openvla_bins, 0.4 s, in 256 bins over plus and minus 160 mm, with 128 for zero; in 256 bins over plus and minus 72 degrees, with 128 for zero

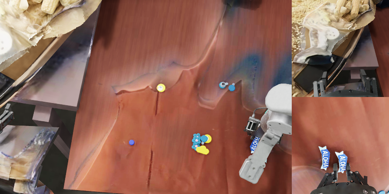R 286 103 1157, 0 31 95, -92 -38 13, 18. L -339 26 991, 8 -60 80, 99 10 -2, 70. Camera 1151, 0 -31 -95

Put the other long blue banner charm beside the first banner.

128 129 130 128 127 129 118 128 128 128 128 128 128 255
